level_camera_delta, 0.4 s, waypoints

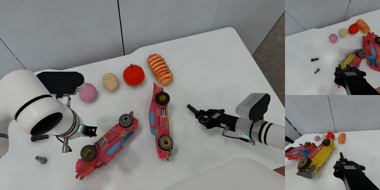R 194 688 275, -61 62 49, 75 27 60, 20. L -164 604 184, -3 98 18, 100 3 -1, 31. Camera 748, 0 89 45, 100 0 0

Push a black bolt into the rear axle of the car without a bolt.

R531445511460531517480 L357514436509468498501
